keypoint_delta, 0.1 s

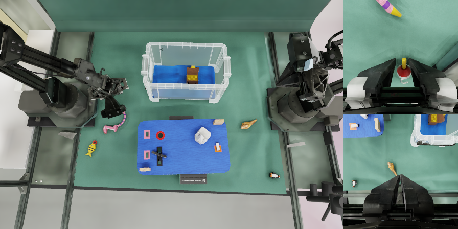R 302 562 268, -43 91 1, 1 0 100, 0. L -271 857 374, -8 97 25, -94 1 -33, 23. Camera 873, -1 95 30, 100 1 0

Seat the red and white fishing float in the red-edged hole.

R500500500501500499500500499 L498502501503500500494501499
